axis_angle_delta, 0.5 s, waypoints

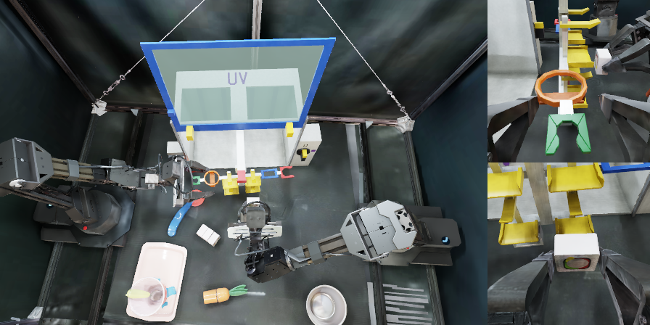R 43 -25 126, 91 7 -41, 8 -100 2, 37. L 98 108 148, 10 -96 -26, -99 -11 0, 61. Camera -192 -4 1000, 39 2 -92, 6 -100 1

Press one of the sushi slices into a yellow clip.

right position: 0.0 0.0 0.0; gripper: 0.0
left position: 0.9 -0.2 0.6; rotation: -0.94 -0.35 0.04 1.5; gripper: 6.2
